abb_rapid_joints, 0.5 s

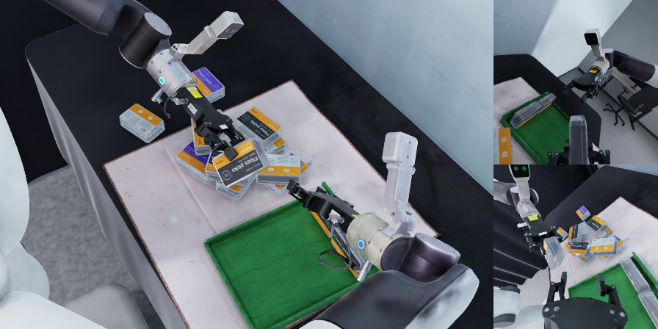R joints 80 50 -98 -63 81 26 68, 481 -140 191, -3 91 -42, 78 -25 -58, 52. L joints -77 52 103 -100 -104 10 -22, 414 -9 194, 21 -93 -31, -71 -37 60, 30. Camera 141 -550 932, 30 54 -79, 88 -48 0
T_ROB_R: MoveAbsJ [80.0,49.9,-98.4,-62.9,80.5,25.6,68.1], vmax, fine, tool0;
T_ROB_R: g_MoveTo 52.1;
T_ROB_L: MoveAbsJ [-76.8,51.9,103.4,-100.5,-103.7,10.0,-22.3], vmax, fine, tool0;
T_ROB_L: g_MoveTo 29.5;

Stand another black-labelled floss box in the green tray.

T_ROB_R: MoveAbsJ [68.6,51.4,-94.0,-67.0,102.1,30.5,71.7], vmax, fine, tool0;
T_ROB_R: g_MoveTo 52.4;
T_ROB_L: MoveAbsJ [-62.0,44.7,96.3,-86.4,-120.9,4.2,-44.5], vmax, fine, tool0;
T_ROB_L: g_MoveTo 0.0;
